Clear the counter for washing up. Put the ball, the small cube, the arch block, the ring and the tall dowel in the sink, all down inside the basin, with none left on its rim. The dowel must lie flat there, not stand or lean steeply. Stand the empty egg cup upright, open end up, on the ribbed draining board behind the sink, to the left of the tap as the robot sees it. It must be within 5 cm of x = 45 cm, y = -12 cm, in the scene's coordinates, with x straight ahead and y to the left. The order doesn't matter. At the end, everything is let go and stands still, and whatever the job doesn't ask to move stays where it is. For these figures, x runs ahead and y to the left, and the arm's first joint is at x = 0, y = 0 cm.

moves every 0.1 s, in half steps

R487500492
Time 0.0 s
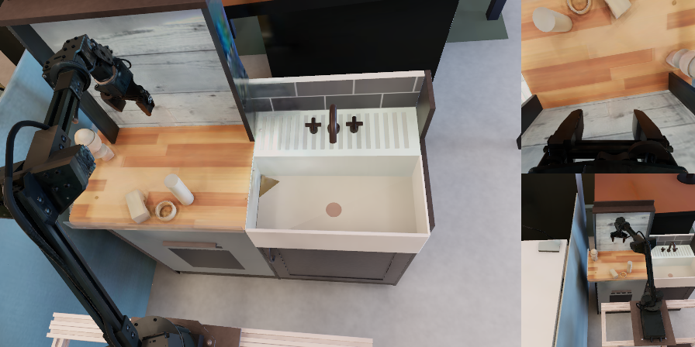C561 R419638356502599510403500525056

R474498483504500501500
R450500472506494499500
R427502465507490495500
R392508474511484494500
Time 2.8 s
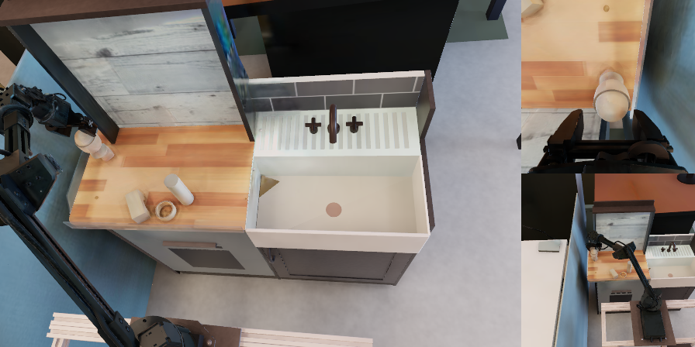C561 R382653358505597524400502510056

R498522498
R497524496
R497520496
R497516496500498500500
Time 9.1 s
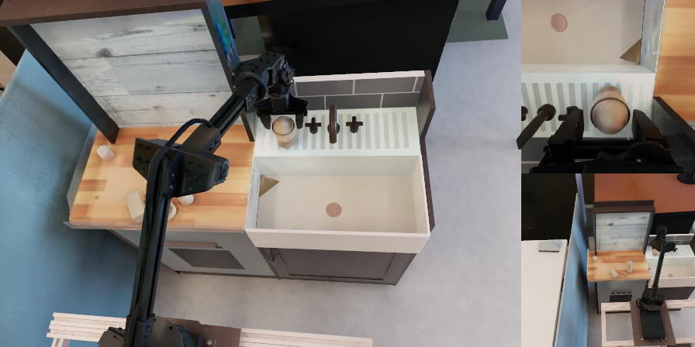C561 R487663357500600499400500508055

hold
hold
hold
hold
hold
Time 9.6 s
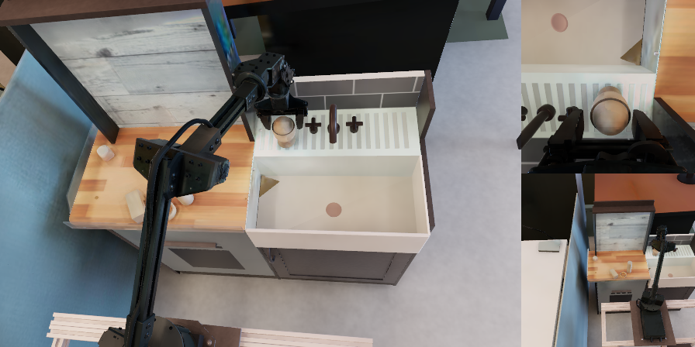C561 R487664357500600499400500507055

hold
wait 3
R498492500502500500500
R494488503504498497500
R494490503504498499475
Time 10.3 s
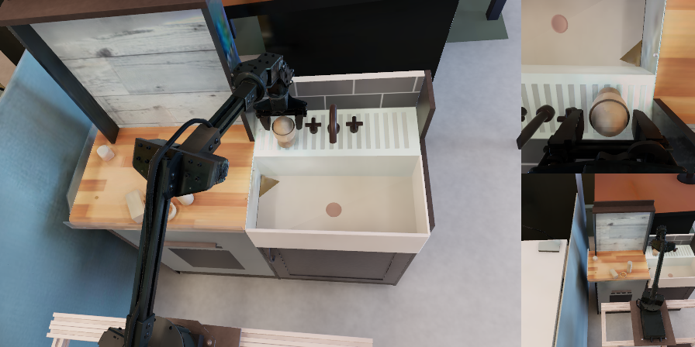C561 R486664357501600498400501507051

R494494501502500500475
R498494502502500500485
R500496502502500500491
R500494502502500500491
R500494502502500500491
R500496502
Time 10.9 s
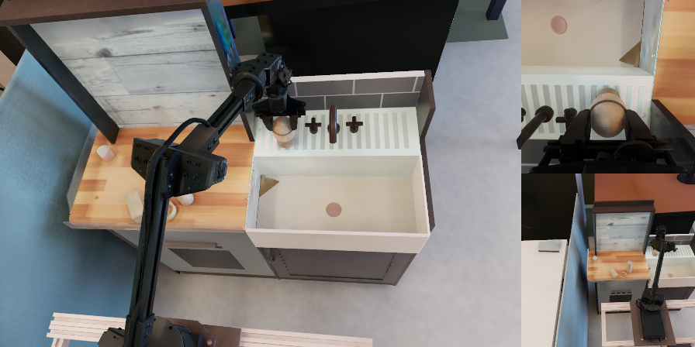C561 R486663356501600497400501507040

hold
hold
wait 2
R500490500
R500482500
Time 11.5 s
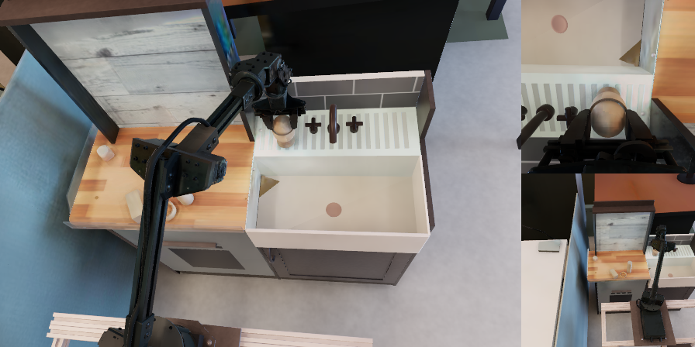C561 R486662357501600498400501507040

R500468500
R500458500
R504458481500504500490
R509460464502506500490
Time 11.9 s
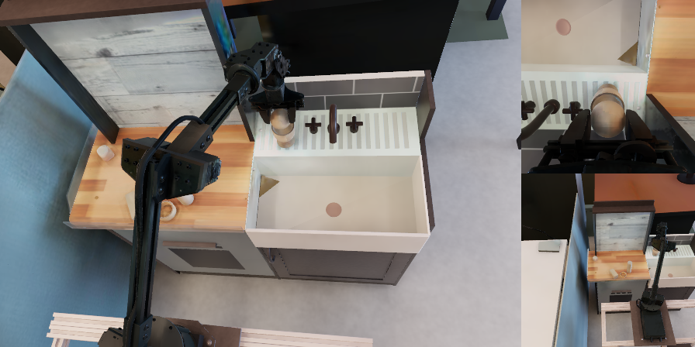C561 R485656355501600498400501507040

R509466434
R511472414
R524488396500502500490
R534502389
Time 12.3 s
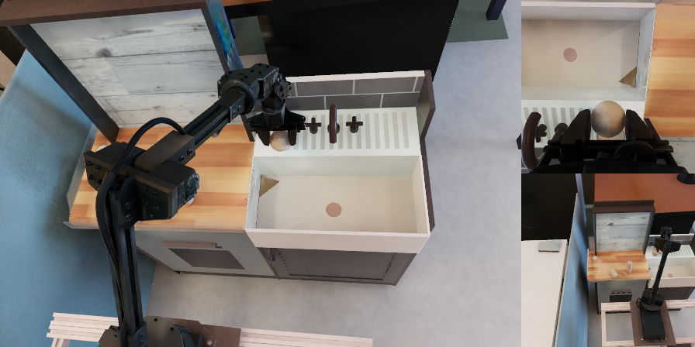C561 R486653341501600498400501507040

R549536397
R564562407
R569592426498504502490
R566612439497506504490
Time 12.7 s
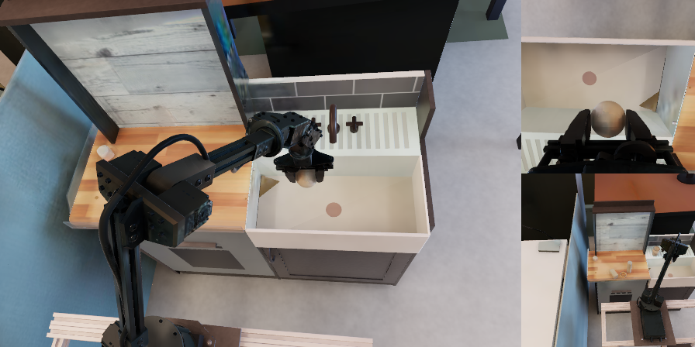C561 R498664324503600502400503506040

R548632449495506505490
R532640453493504505490
R512616470493502505490
R502590482495502505490
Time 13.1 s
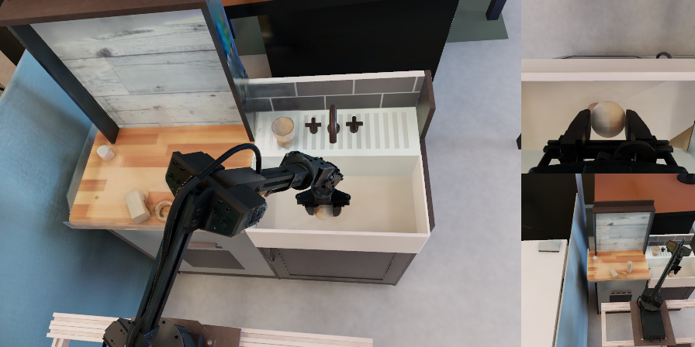C561 R503686318501600499400501508040

R499560492
R501540496
R501528496
R502520498
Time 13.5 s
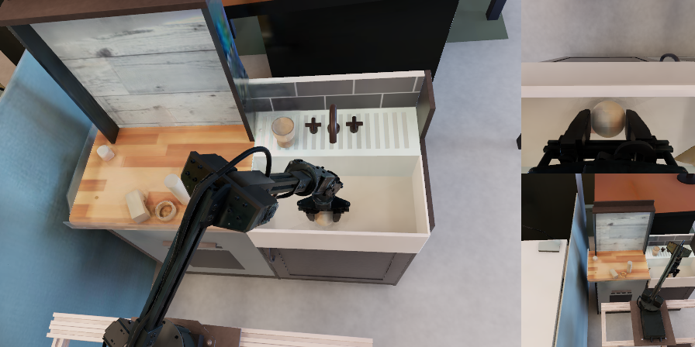C561 R503693318500600498400501509040

R501514496500498500517
R501508496500498500517
R501506496498500502513
R501506496
